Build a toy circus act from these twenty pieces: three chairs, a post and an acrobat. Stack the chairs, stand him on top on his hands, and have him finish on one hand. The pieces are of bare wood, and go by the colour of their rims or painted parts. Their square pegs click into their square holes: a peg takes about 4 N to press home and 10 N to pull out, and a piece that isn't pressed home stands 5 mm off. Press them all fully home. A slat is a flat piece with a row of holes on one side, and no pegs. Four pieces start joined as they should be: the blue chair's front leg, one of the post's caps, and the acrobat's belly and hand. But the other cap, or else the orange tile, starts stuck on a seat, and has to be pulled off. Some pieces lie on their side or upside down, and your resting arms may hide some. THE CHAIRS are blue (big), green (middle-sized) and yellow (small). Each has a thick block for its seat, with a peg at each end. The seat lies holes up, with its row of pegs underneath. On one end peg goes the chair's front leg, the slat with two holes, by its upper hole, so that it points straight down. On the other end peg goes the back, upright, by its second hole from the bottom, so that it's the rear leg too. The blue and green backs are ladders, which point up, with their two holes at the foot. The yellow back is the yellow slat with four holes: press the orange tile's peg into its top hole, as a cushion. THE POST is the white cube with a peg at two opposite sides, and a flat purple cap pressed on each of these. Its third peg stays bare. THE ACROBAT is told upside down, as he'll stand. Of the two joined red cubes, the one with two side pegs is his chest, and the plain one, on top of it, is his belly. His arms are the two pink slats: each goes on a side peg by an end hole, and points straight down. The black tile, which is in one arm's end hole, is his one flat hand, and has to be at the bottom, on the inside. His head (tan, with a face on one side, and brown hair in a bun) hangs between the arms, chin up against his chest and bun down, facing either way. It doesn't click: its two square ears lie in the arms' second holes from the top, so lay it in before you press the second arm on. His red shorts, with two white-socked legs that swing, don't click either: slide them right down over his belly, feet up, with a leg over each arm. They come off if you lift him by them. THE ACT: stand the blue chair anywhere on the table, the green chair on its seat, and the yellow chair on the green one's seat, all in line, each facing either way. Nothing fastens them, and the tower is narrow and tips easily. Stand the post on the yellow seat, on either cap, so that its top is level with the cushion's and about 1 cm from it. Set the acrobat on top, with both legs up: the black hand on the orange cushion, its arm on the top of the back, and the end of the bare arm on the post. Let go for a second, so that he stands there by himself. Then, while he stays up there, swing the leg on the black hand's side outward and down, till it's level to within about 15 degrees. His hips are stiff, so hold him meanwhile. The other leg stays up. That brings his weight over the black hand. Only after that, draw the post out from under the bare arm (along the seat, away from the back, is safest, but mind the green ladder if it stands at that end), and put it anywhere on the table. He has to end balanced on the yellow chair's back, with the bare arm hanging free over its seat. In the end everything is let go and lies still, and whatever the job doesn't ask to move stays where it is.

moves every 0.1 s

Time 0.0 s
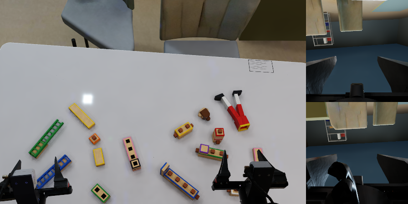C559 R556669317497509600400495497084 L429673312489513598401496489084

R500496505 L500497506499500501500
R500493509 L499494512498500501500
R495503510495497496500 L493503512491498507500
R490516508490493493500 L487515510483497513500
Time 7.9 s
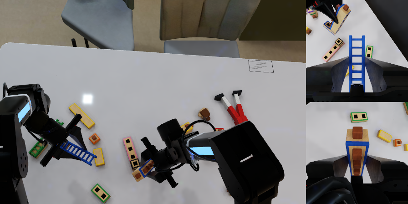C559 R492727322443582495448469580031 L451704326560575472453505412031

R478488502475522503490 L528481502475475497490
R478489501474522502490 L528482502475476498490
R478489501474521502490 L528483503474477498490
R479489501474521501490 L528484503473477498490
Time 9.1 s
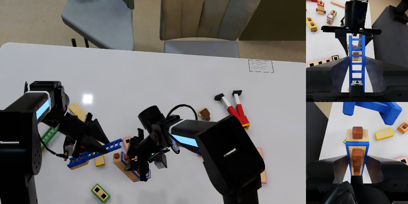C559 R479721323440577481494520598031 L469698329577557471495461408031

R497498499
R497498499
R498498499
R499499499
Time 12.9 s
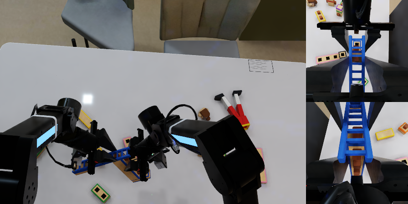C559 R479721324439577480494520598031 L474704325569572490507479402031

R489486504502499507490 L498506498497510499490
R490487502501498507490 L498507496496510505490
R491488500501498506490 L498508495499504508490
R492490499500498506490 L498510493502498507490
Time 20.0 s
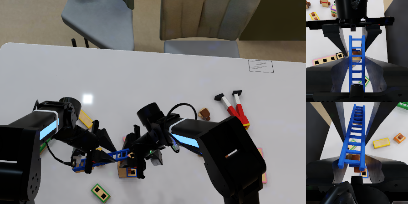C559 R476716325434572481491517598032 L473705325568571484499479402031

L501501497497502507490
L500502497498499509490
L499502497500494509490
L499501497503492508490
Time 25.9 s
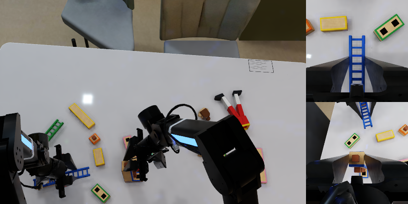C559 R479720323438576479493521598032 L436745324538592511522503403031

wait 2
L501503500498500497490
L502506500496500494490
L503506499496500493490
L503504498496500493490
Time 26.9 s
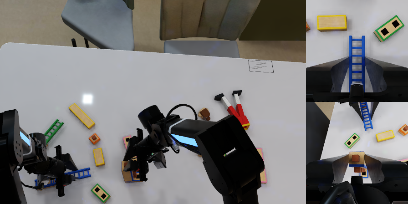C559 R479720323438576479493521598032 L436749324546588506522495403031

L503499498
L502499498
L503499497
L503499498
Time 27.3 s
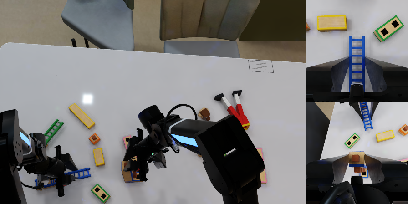C559 R479720323438576479493521598032 L436749324547588506522494403031

L502499498
hold
hold
L499500500500500501518
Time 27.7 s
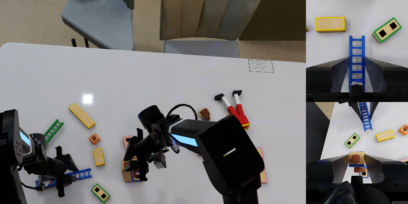C559 R479720323438576479493521598032 L437748323548587505522493403032

L499500500500500501518
L499500500500500501514
L499500501
hold
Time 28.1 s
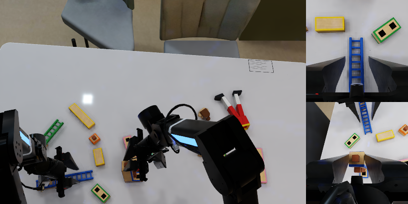C559 R479720323438576479493521598032 L437748323548588505522493403047

hold
hold
hold
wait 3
R504495501 L498493501
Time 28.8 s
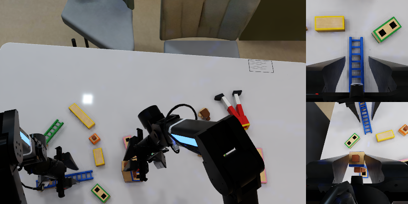C559 R479720323438576479493521598032 L437748323548588505522493403047

R509489501 L496485501
R514472491502502503490 L505466496503506496500
R516459480505503506490 L515452490504512493500
R506458470510507514490 L527445488506517489508
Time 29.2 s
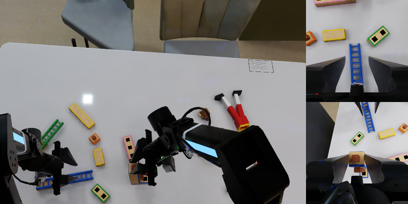C559 R486710317436575484496517598032 L439734323552586505513498401049

R496463467513510521490 L534445486507519487508
R487469475514510526490 L537445484508520485500
R484469487516510529490 L537445484509519485500
R486473500517508530490 L537445484510519485500
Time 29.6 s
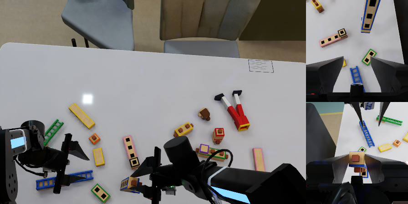C559 R485703305417555504507504600032 L453714318565576501489510401054

R487474508517505532490 L538445485510518485500
R488476514516501529490 L536458488508515487500
R491478515514499525490 L534471490507511489500
R493480511512498518490 L524489494504506493500
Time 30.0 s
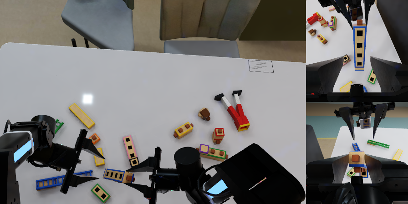C559 R482700309405527513512494599032 L465700314574567495474522406054

R496484506509498513490 L516500499502502496500
R497487503506498508490 L508502502
R498490500504498504490 L504500502
R498492499504498503490 L502499502
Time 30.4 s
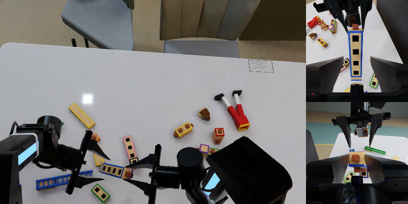C559 R481698311403520514512492599032 L468701314575566495474523406054

R498493499503498503490 L502498501
R498493498503498502490 L502498501
R499493498503498502490 L501498501
R499495499503498502490 L501499501
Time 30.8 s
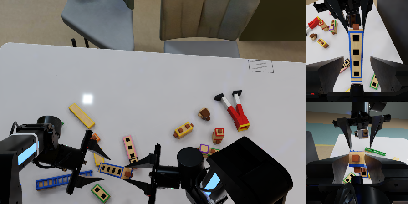C559 R481697311403519513512491599032 L468701314576565495474524406054

R499497499
hold
hold
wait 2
L505505500
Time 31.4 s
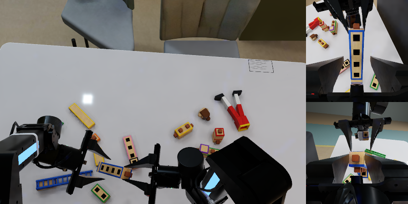C559 R481696311402517513511489599032 L469701314576565496474524406054

L510509500
L510509499
L508507499
L507507499
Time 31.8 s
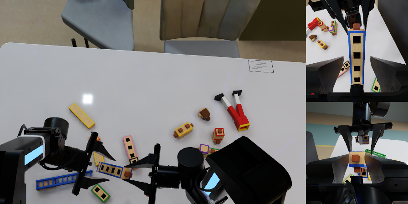C559 R481696310402517513511489599032 L472703314576565496474525407054

L507506499
L506506499
L506506499
L506506499
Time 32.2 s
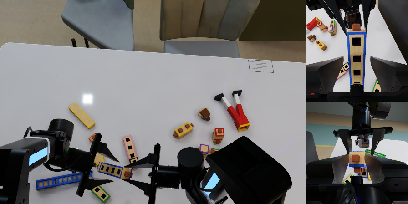C559 R481696310402517513511489599032 L474706314576565496474525407054

L505504499
L502502499499499501460
L501502499499499501460
L500501499499499501460
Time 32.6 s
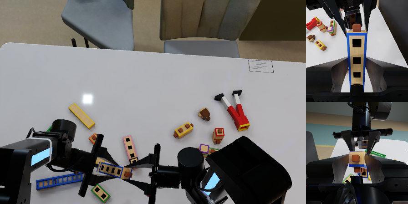C559 R481696310402517513511489599032 L475706314576565496474524406031

L500501499500500501469
L500501499500500501469
L500501499500500501469
hold
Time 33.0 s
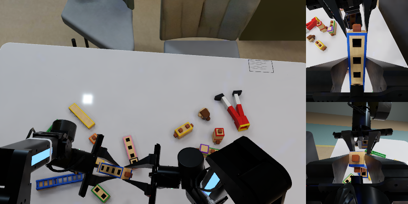C559 R481696310402518512511489599032 L475707314576565496474524406031

hold
hold
hold
R500499501500500500516
R500499501500500500516
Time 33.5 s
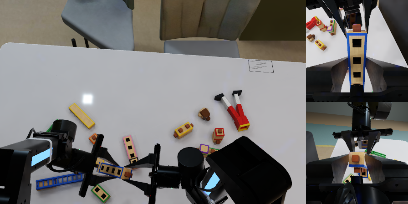C559 R481696311402517512511489599039 L475707314575566496474524406031

R500500500500500500513
R501502499 L500498501
R501502499 L500498501
L500498501
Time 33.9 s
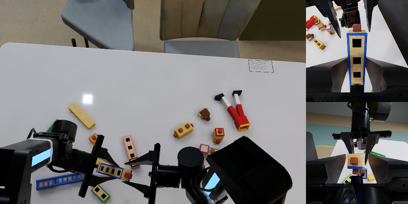C559 R481696311402517512511489599046 L475707314575566496474524406031

L501498500
hold
hold
hold
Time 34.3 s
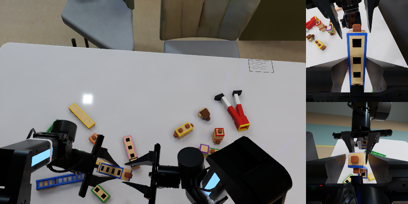C559 R481696310402517512511489599046 L475707314575566496474524406031

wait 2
R502500500 L492502502499499500490
R503499500 L485503504499499501490
R508498499 L473513512494495510490
R512497498 L465521519489491519490
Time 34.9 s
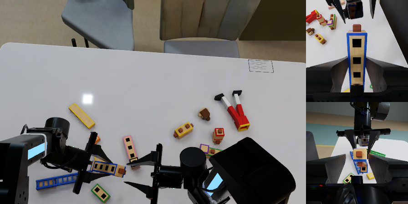C559 R483696310402518513511489599046 L468709317572570496477519404031

R514498496 L461526522487487524490
R514498496 L462527521486484526490
R514498496 L463527521486482526490
R514497497 L463527522487481527490
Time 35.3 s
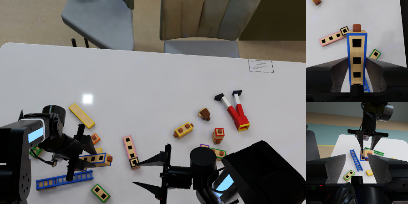C559 R489695310402518513511489599046 L455718327549587495493498400031

R514498497 L462526522489480527490
R514500497500499499500 L462526521491480527490
R514500497 L462526521493479527490
R515500497 L462526521494478527490
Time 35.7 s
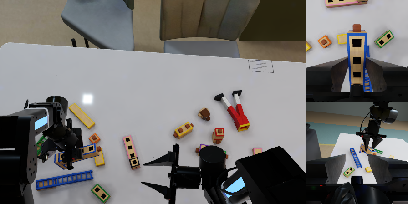C559 R494694310403518513511489599046 L444726335525597494516490402031

R515501497 L461526522496478528490
R514501497 L461527522498478528490
R512500498 L466528517499482524490
R510499498 L472529513500485520490
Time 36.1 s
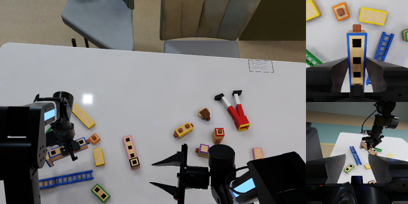C559 R500694310403519513511489599046 L430737344495600493545496411031

R506499498 L482523506500491513490
R504500497500499501500 L490518501500496508490
R502500498 L494510500500499505490
L495505500499499504490
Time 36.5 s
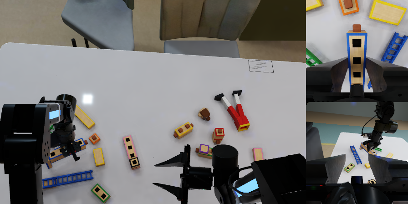C559 R502695309403518513511489599046 L428742345489599493549499413031

L495502499499499504490
L495502496499500504490
L495503495498500504490
L495502496498500504490
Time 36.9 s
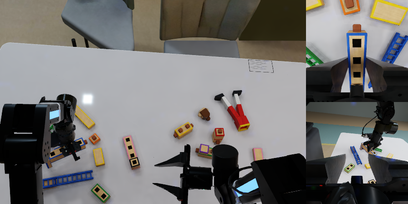C559 R502694309402518512510489599046 L428742345488599493550500413031

L496502498
L497501498
L499501498
hold
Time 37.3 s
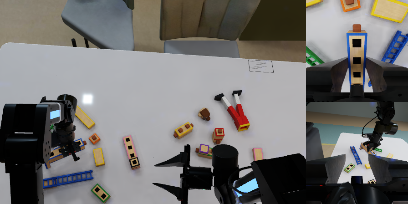C559 R502694309402518512510489599046 L427742345486599492550500413031

hold
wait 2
L500504500
L500507500
L501508501
